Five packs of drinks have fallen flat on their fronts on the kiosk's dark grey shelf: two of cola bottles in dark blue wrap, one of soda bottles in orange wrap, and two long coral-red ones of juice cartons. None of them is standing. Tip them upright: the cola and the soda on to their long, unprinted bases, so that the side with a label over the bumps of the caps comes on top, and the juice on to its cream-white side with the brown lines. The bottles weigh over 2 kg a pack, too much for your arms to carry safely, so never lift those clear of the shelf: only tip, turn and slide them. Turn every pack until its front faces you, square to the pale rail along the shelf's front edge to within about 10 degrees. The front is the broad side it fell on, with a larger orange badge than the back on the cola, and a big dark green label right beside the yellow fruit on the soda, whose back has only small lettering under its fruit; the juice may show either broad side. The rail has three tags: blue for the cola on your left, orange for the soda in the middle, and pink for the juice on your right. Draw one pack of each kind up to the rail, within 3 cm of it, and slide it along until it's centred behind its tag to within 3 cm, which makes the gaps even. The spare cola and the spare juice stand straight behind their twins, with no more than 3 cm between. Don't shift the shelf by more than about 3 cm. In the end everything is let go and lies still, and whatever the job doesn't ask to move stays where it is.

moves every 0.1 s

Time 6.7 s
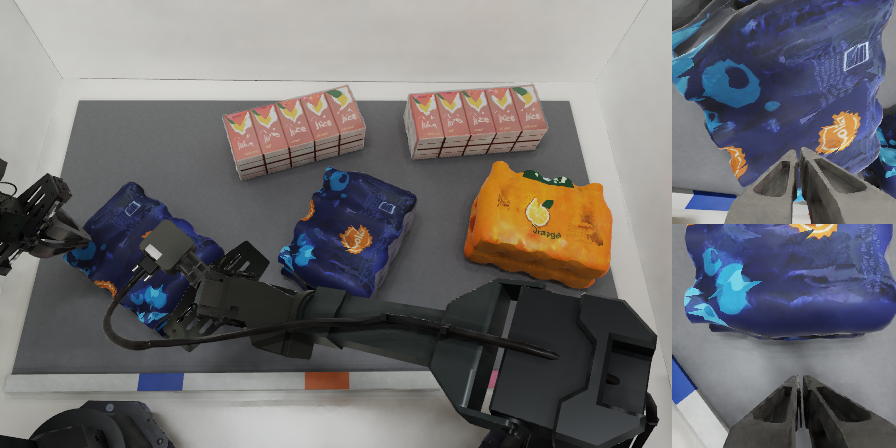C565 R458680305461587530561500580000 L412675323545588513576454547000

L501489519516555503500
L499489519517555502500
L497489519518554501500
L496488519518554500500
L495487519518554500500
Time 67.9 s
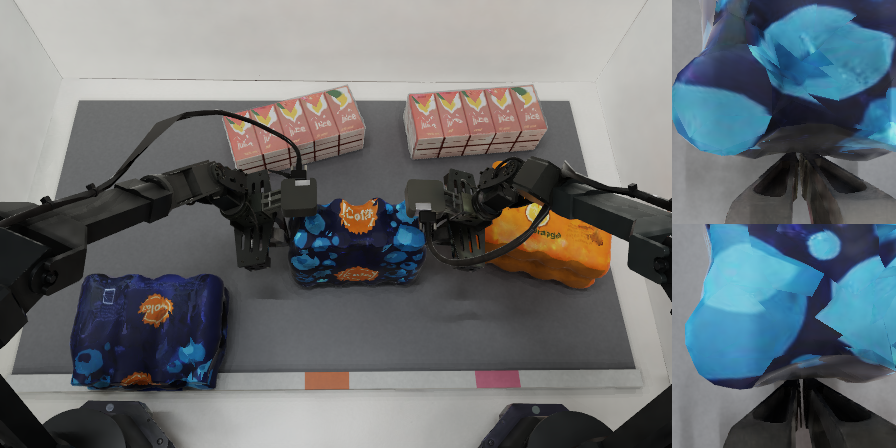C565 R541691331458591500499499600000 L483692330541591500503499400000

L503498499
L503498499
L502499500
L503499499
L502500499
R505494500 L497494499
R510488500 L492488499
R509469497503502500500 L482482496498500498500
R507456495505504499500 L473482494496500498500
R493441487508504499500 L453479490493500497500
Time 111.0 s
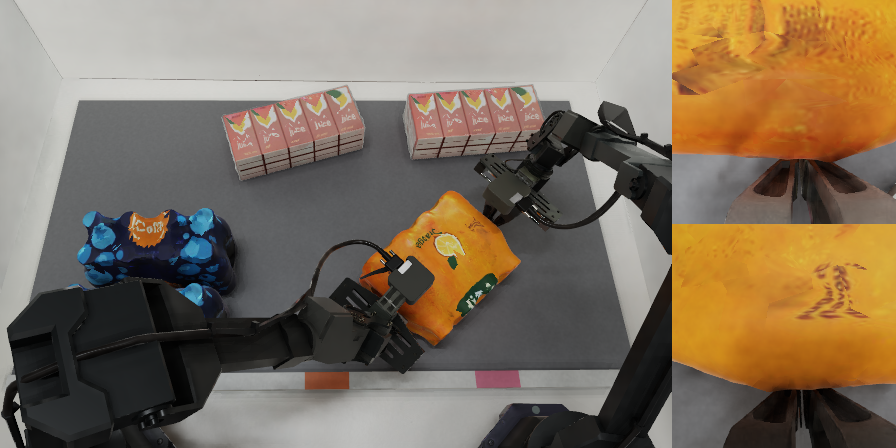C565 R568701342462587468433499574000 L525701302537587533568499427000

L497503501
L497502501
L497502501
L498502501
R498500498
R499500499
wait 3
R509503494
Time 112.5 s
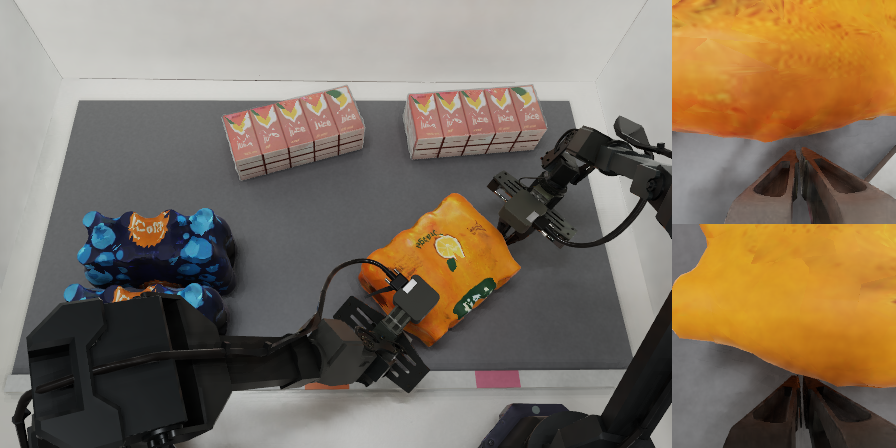C565 R573704335462586466432500574000 L527703296536587533569499428000

R509509490501503499500 L517513490500504501500
R507505495 L515507501
R500502494501500500500 L514502510501499499500
R492502489499498501500 L515499516
R484502486497496502500 L512496520501497497500
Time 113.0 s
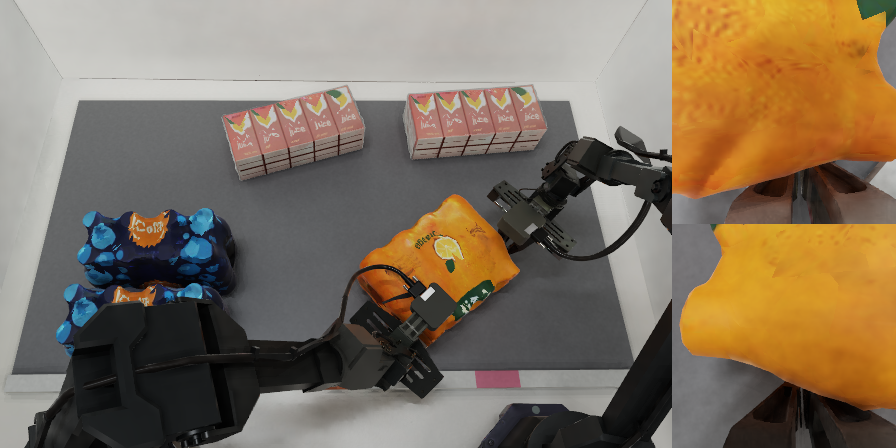C565 R573705331462586467434500575000 L533707295536587532566500425000

R477501485495494503500 L509494521501496496500
R475498485495493503500 L510484524502496495500
R472494484494492504500 L511475526502497494500
R471486485494492504500 L510466529502497494500
R470478488494493504500 L509457530503496493500
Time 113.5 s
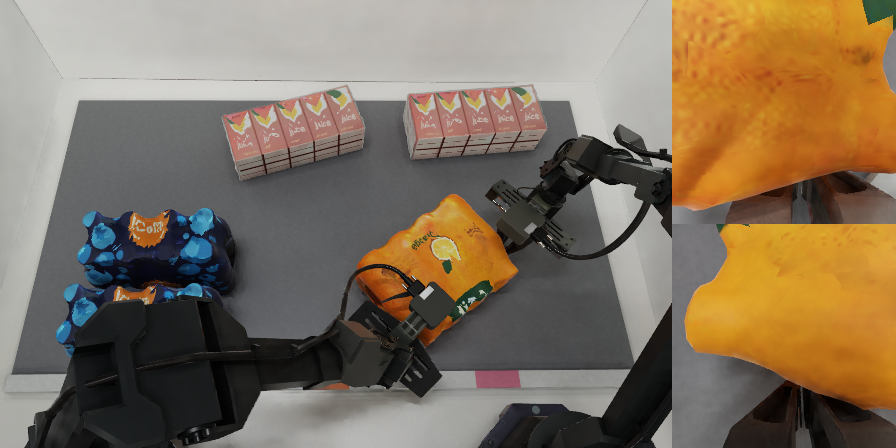C565 R572703331463586466432500574000 L531707295534589531567500426000

R467468492495493504500 L507445534503496492500
R464462496496492504500 L506435537504497491500
R460458503497492504500 L502431540504497490500
R457458508497493503500 L498431541504496490500
R457461514497494503500 L492435543504496491500
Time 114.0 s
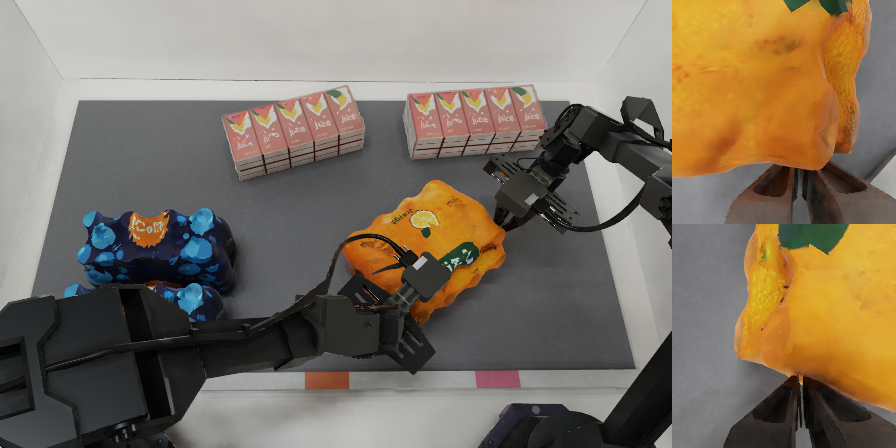C565 R567687336464587466431500573000 L526693301532589531567501426000

R457463518498495503500 L487438544504496492500
R456469522499496503500 L483445547504496492500
R456475526499497503500 L480452547503496492500
R454484529498497503500 L480462545503497492500
R454493530498497503500 L480470542504498493500
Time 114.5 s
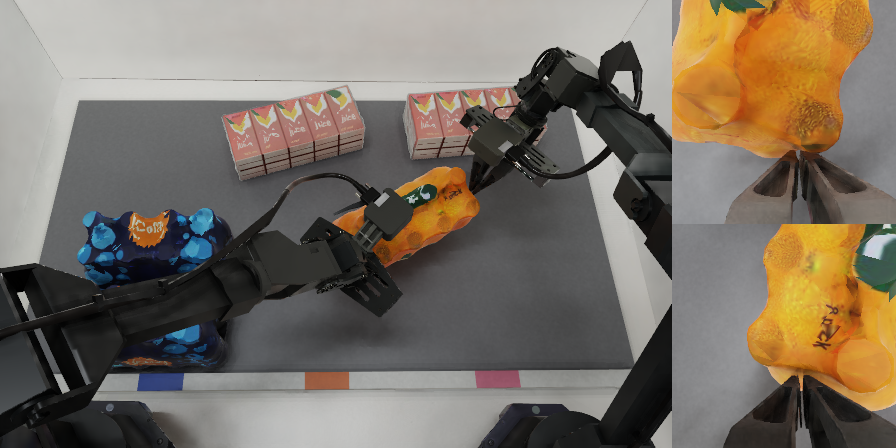C565 R556675348464587467432500573000 L513680318532589533570501429000

R459501528500498505500 L486480531503500494500
R463504526503498507500 L493486522503503495500
R481508523504501505500 L495495512501502497500
R499508523505504503500 L495499507500500498500
R505509525507505503500 L490502510499499499500
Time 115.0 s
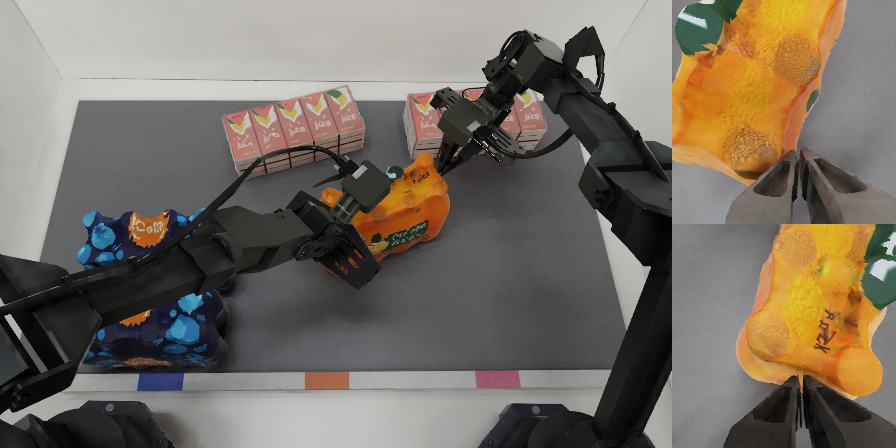C565 R545676355459586468431494572000 L509678324536587533568500426000

R507509530508506504500 L484504515499499500500
R508508524507505503500 L485502515
R511506517504504502500 L488502513499496500500
R511505513503503500500 L489501511500496500500
R513505511502502500500 L491502510500497500500
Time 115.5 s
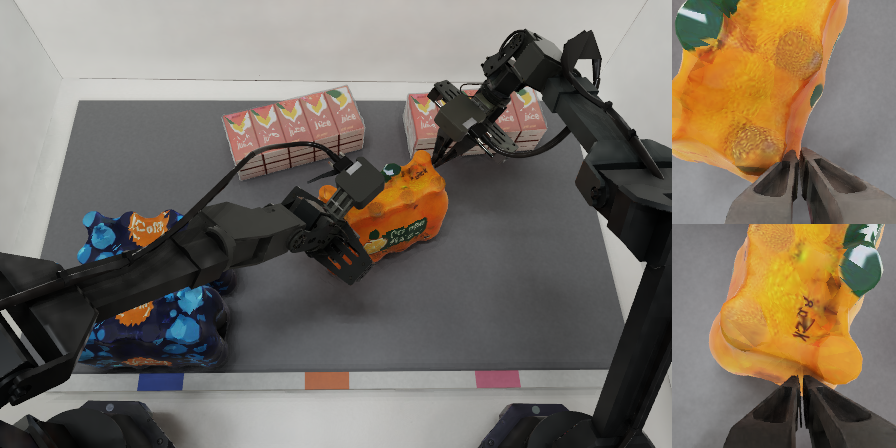C565 R543677359456585473433488573000 L507678326537587532567499425000

R513504511502502500500 L492501510500497500500
R513504511502503500500 L493500510500497500500
R512503508502503499500 L494500509
R508503505 L496501507
R503501502 L499500504
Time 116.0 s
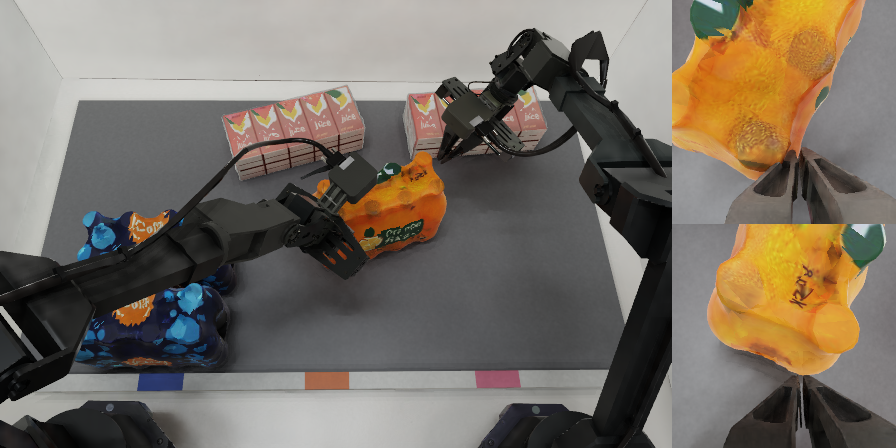C565 R546678362455586476435487575000 L505678327536588532568499427000

R500501501 L500501502
L501500502
L501500502
L501499502
L501499502
R502494502 L501493495501501499500
R506488505499499500500 L501487488501503499500
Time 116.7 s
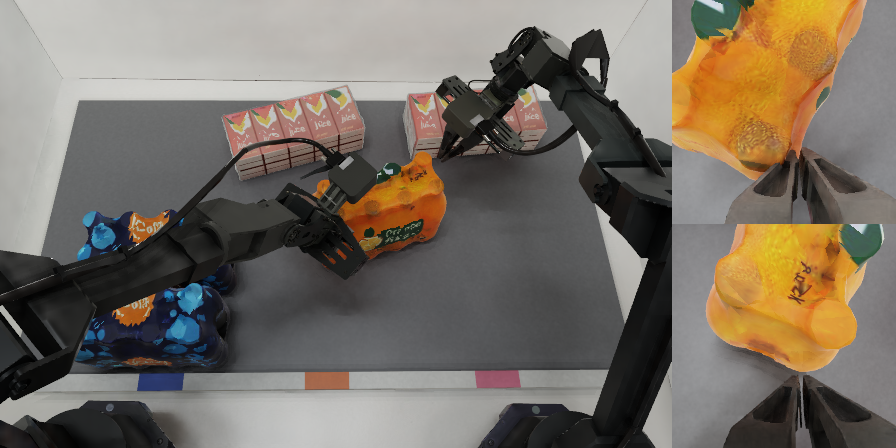C565 R547678362455586476435487575000 L505678327536588532568499427000

R497483512504488498540 L487479491500499500500
R489482518509478495540 L474474495498495501500
R477480517512465491540 L458470502497490501500
R466478513513457488537 L448469506497487501500
R457480507512452487524 L442468511498484500500
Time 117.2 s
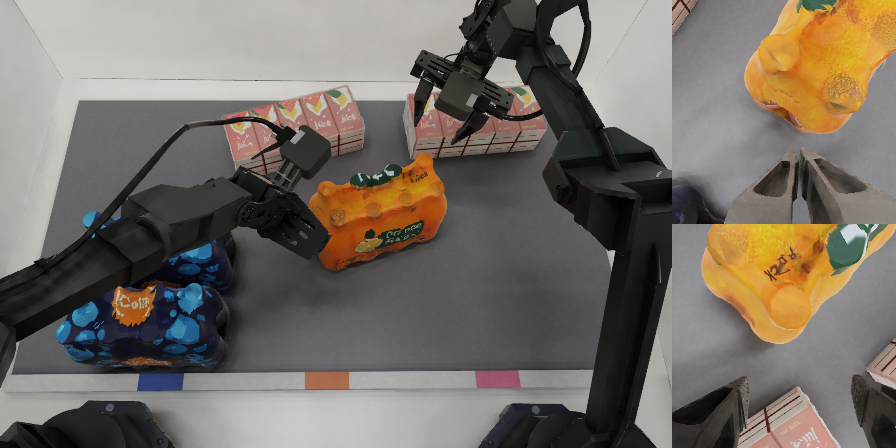C565 R540669370476594475408487536061 L488667330529589535578499438000

R455482503510452487510 L440468513499483500500
R454490498507457488500 L444471511500483500500
R454495495505462489500 L449474509501485500500
R461498493503470491500 L461479505501488500500
R467498493503476493500 L469484503500491500500
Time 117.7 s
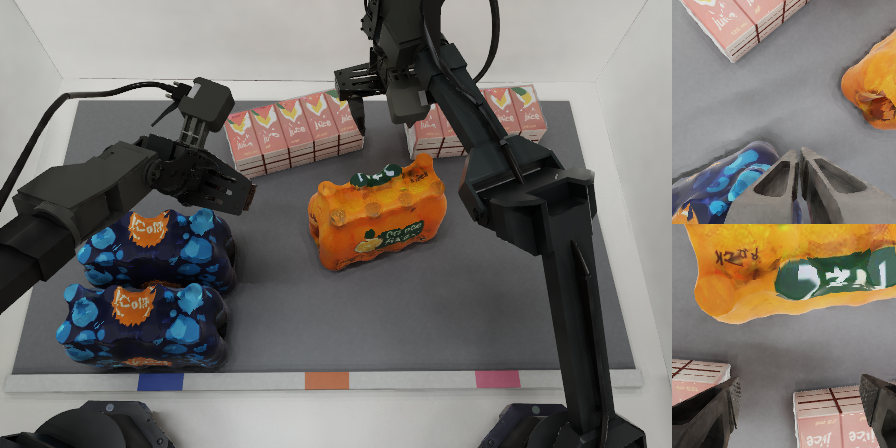C565 R522666369504597478402499480067 L464657337520589542591499459000

R482497497502486496500 L486490499500496500500
R492498498501494498500 L498494497
R500497500 L506496496
R502497500 L508497496
R501497500 L508497496
R501497500 L508497496
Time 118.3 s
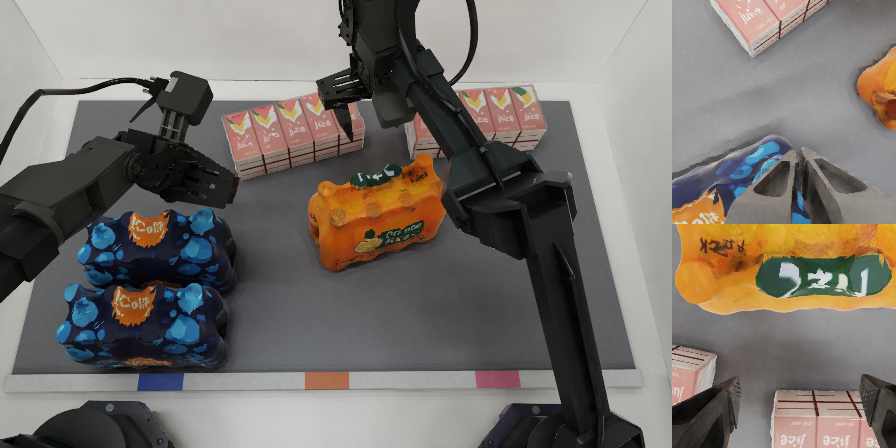C565 R517666368509598480405502468067 L459655337517589542593499464000

R501497500 L508497497
R501497500 L507498498
R501498500 L505499499
hold
hold
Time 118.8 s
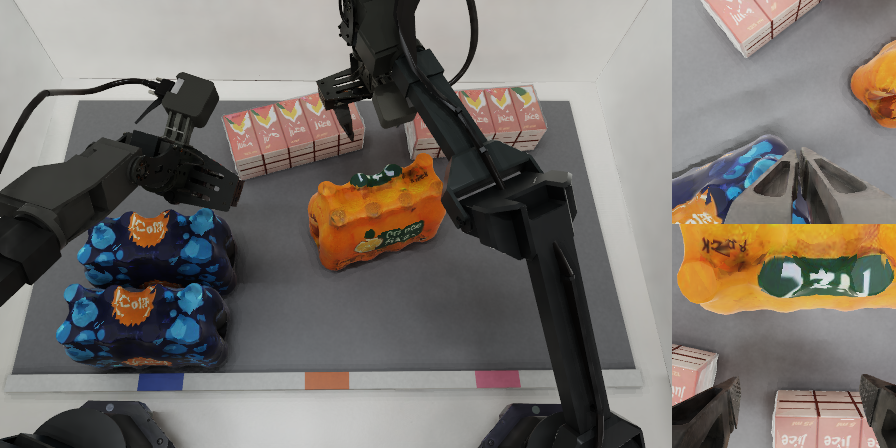C565 R517666368510598480405503468067 L460655336518589542593499462000

hold
hold
hold
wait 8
R500513499498500499500
R501526500497500498500
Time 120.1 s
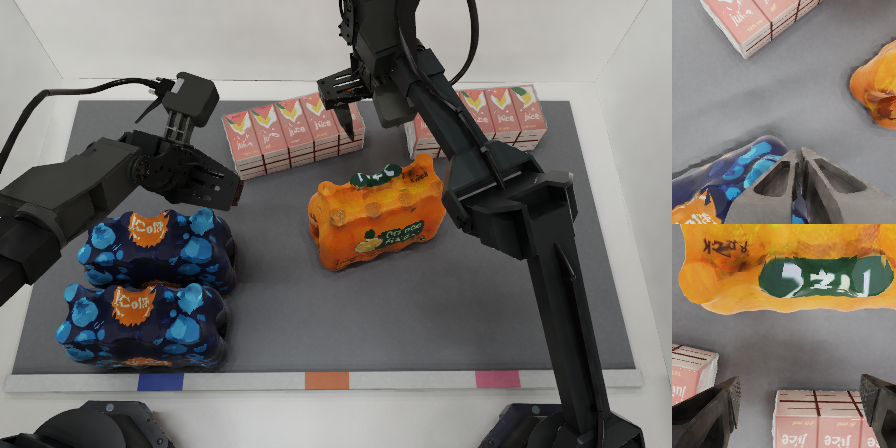C565 R517666368510598480405503468067 L460654336518589542593499462000

R500544498495500498500
R501559497493501497500
R501562496492501497500
R501559496492501497500
R503552493493501497500
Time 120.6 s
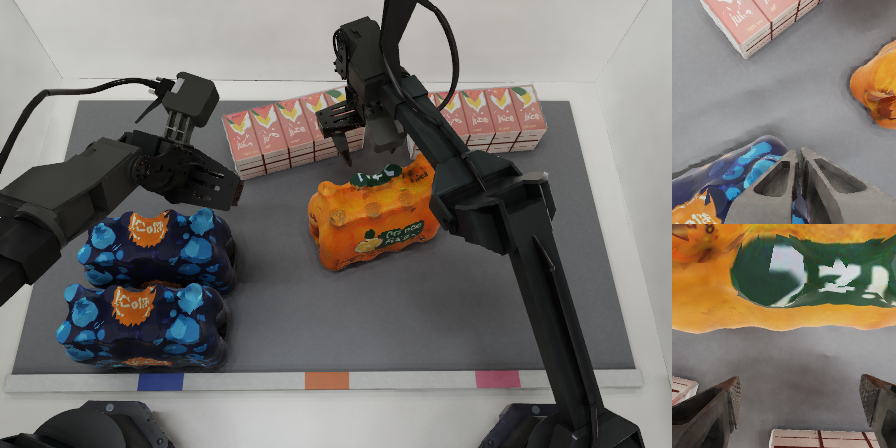C565 R517684367513596473406503467067 L460654336518589542593499462000

R504544492493501497500
R506532485495501498500
R508524478495501498500
R510512478497506499500
R509501481499511500500
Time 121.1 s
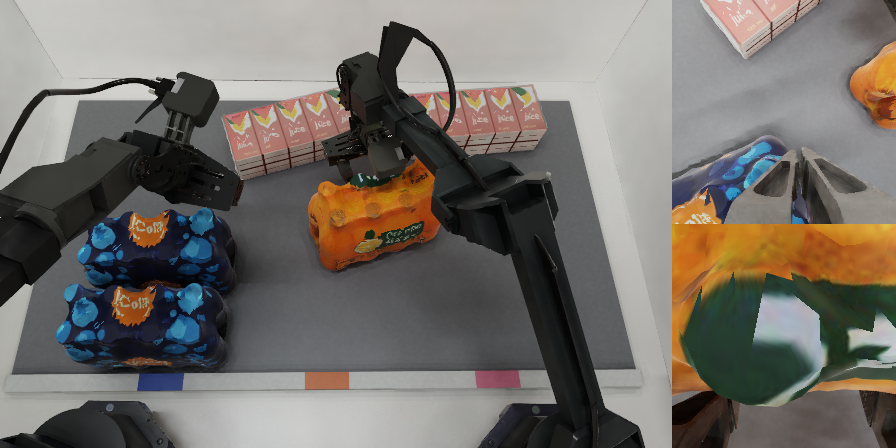C565 R520696360514593467405504470067 L460654336518589542593499462000

R510500482499516500500
R509501480499518500500
R508501477499520500500
R507502474498521500500
R504502471498523501500
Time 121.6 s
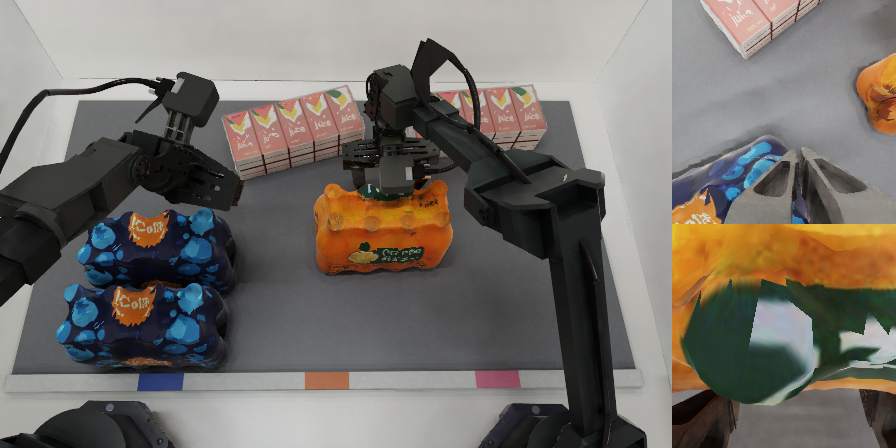C565 R526695353506594465400504495067 L460654336518589542593499462000

R502503469498525501500
R498503467498525501500
R495504466498524501500
R490504463498523502500
R486505461498522502500
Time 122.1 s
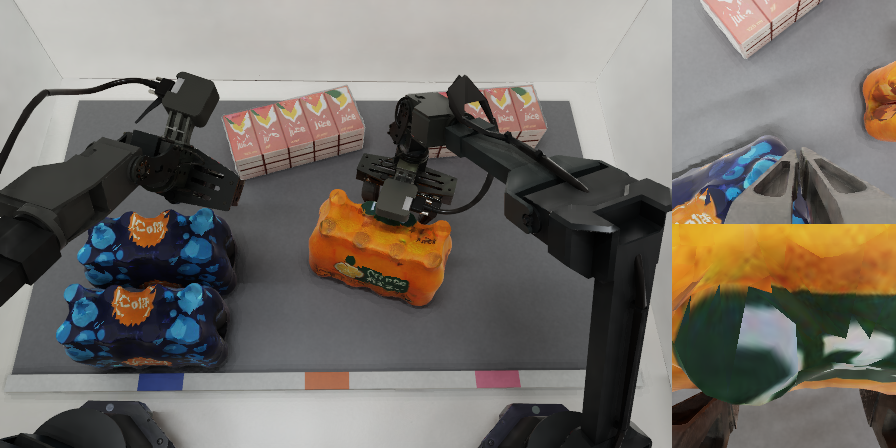C565 R528694341491594467406503535067 L460654336518589542593499462000

R481505461497518502500
R477505462498514502500
R473505464497507502500
R469505466497502502500
R471506470497497501500
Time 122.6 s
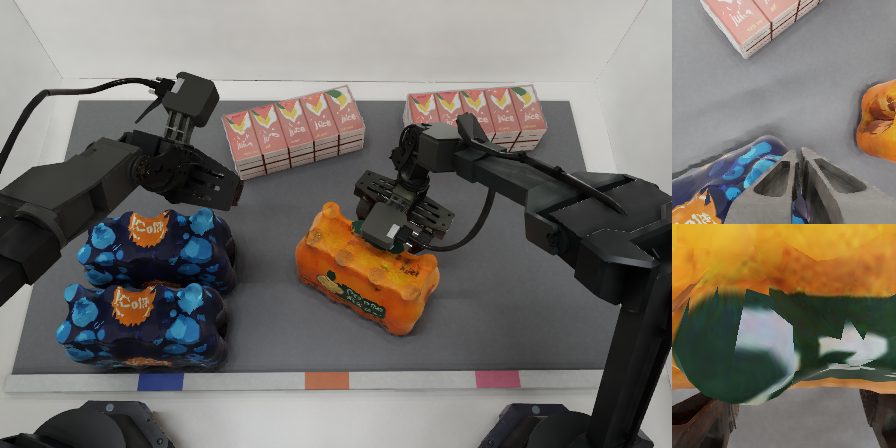C565 R524694331483594471414500551067 L460654336518589542593499462000

R474506475497496501500
R480506480497496500500
R485506485496498500500
R490506490497500500500
R493506493498501500500
R493506493
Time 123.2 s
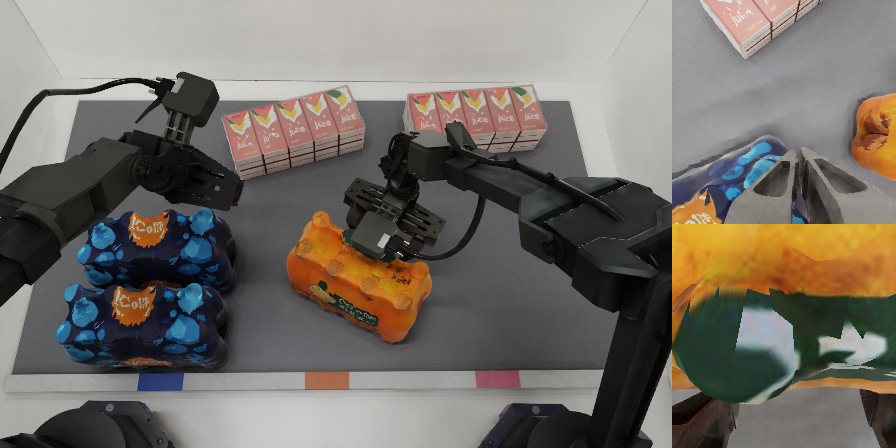C565 R521694329484594470413500549067 L460654336518589542593499462000

R493507493
R493506492497501500500
R493506492497501500500
R494506492497501500500
R493506491497501500500
R494506493
R494506493
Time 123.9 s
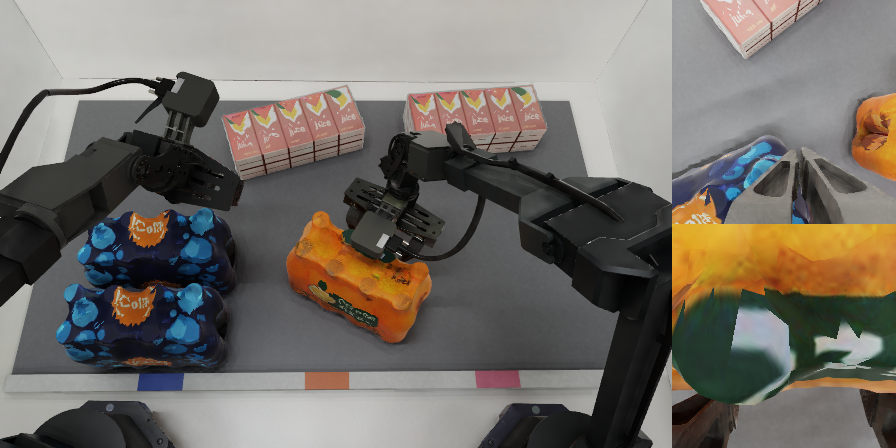C565 R521694329483594471413500550067 L460654336518589542593499462000

R494506493
R502505495
R509506496497501499500
R509505493497502500500 L498504507499503502500
R508505490497502500500 L496510513497506503500
R498505482 L494517519495508504500
R488503476 L491519522495508504500
R480503476498492500500 L490523528494511504500
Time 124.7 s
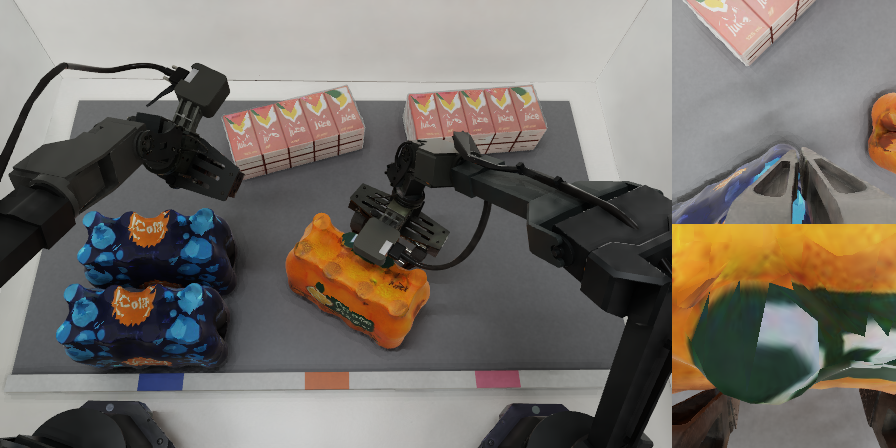C565 R522694325481594471415500553067 L460659343519591537587502450000

R474503477498483500500 L489526532494514504500
R469503477498475500500 L488529535494515503500
R469504477498471500500 L487529536495516502500
R473506478498473500500 L487529536496517501500
R478505480498475500500 L487530536497518500500
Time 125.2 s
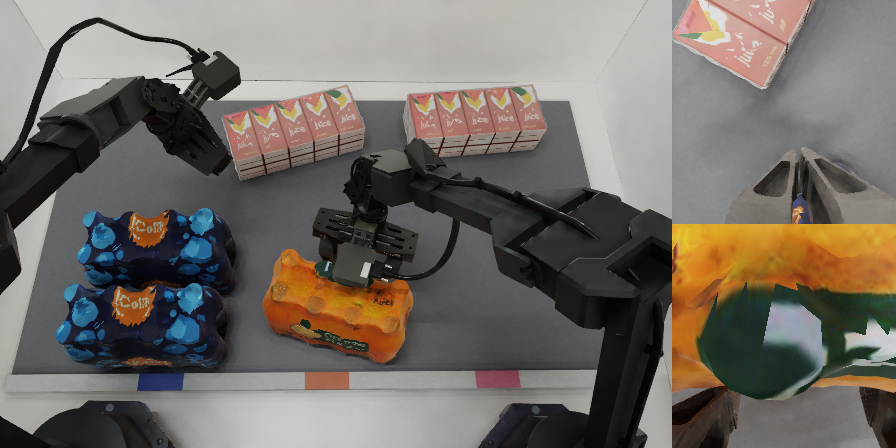C565 R511694318490594466403499524067 L456670359523594525569503427000

R483506481498478499500 L487529536499518499500
R486506481498480499500 L487528534499517498500
R489506482498483499500 L487527532500516497500
R492506483498486499500 L488526530501516496500
R495507487498490499500 L489523526502514496500
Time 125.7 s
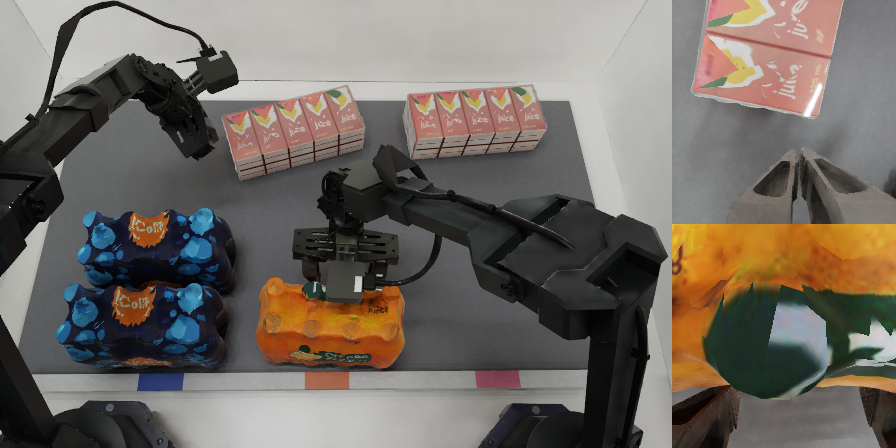C565 R506694313497594465400498504067 L451683373531593518544502410000

R498507491498494499500 L490518522502512496500
R499506497498497499500 L491515520502510496500
R500507500499498499500 L492513518502509496500
R499507500 L494508511501505497500
R499506500 L496503505
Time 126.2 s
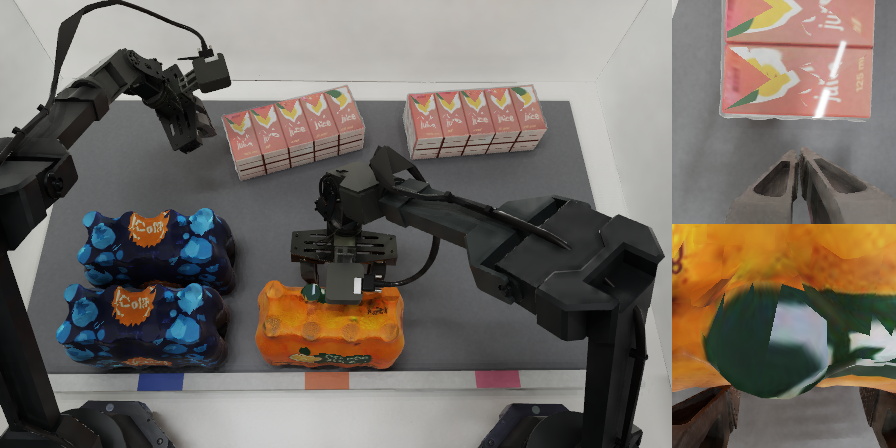C565 R506694313498594465400498502067 L449689380537592515531504405000

R499506499 L498499502
R500506499 L498499500
R500506499 L498498500
R500506499 L498498500
R500505499 L497498500
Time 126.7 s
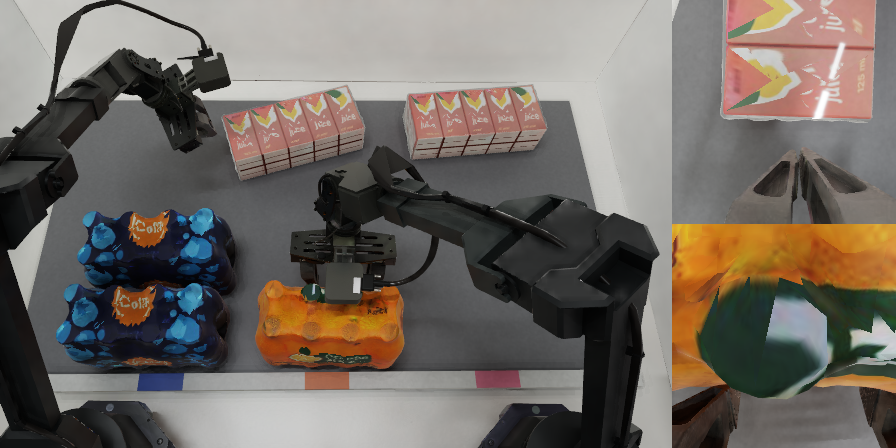C565 R505695313498594465400499502067 L449689380538591515531503405000

R500503499 L498499500
R500501499
hold
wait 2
R500497506
R501493514
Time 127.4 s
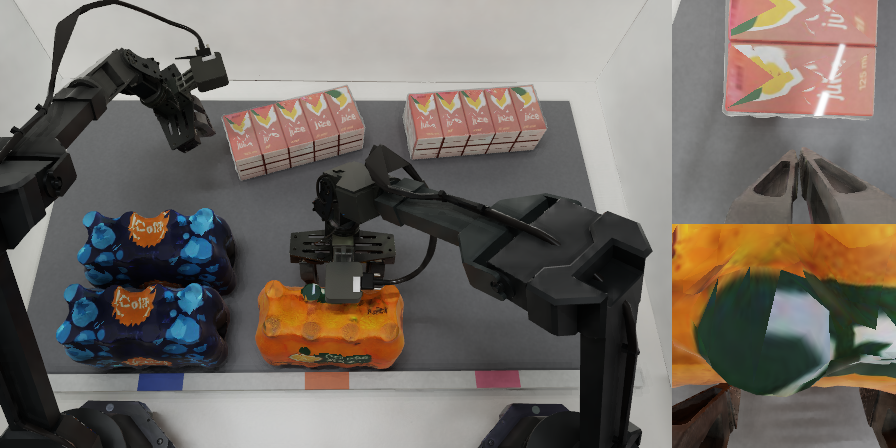C565 R505695313499593464400499500067 L448689380538591515531503405000

R503491532502508504460
R506492550505517508460
R513493573508527512460
R518493588510534514466
R519492594511537516478
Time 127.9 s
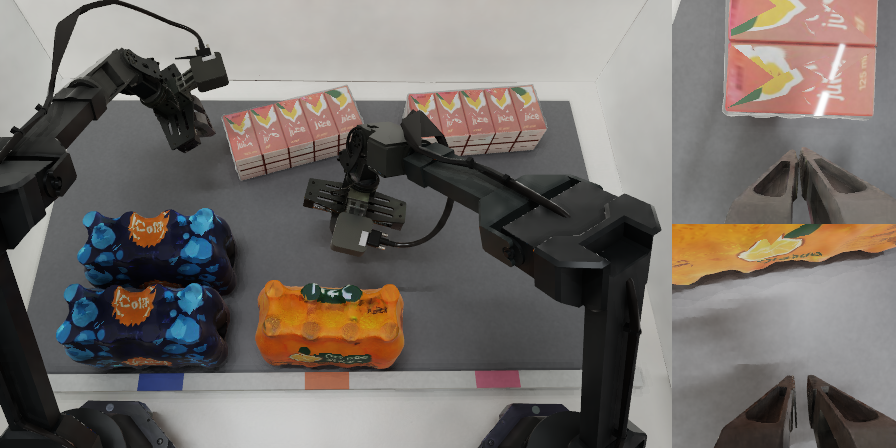C565 R507693335478594473404485525002 L448689380538591515531503405000

R519490594512537517500
R520489594513537517500
R523487594513537517500
R524486595514537517500
R526486595514537517500
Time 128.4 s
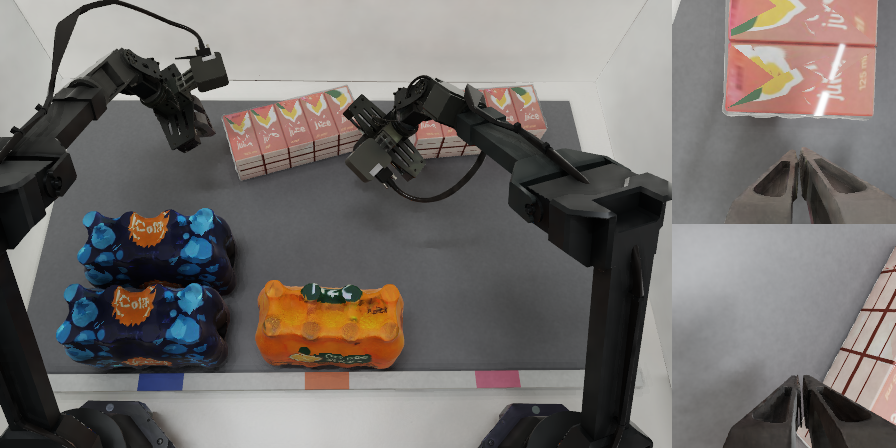C565 R512691368452588502429460558000 L448689381538591515531503405000

R522487590513535518500
R518487585512534518500
R512489571510530516500
R508489560509526514500
R509489540506517509500
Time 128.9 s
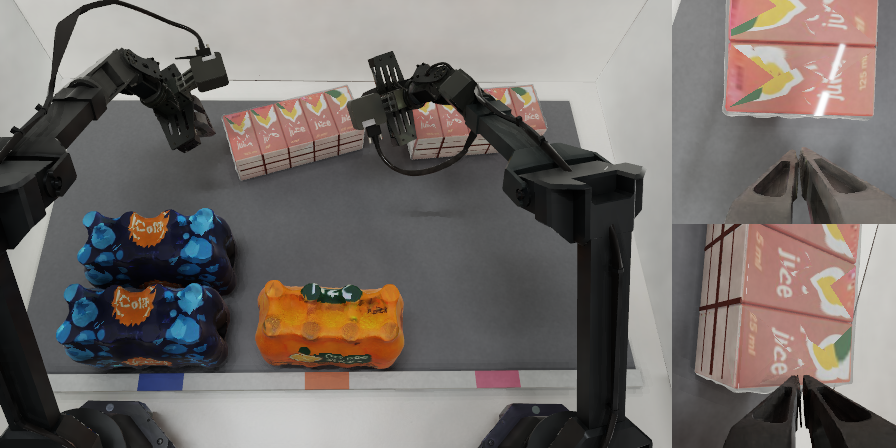C565 R514691397442573536469439572000 L448689381538591515531503405000

R511488524504510505500
R512487516503507502500
R513487513502506502500
R513487513502505502500
R512487512502505501500
